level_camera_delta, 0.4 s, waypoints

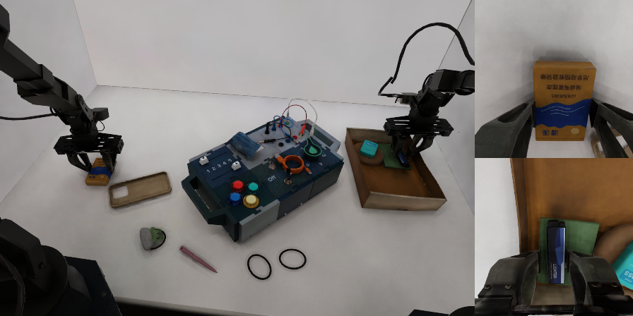R 448 560 554, 0 100 -2, -100 0 4, 29. L -357 567 503, 1 100 -1, 100 -1 -2, 49. Camera 586, 0 72 69, 100 0 0

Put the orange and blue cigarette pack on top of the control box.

R496443501503501500499 L505454495500500500495
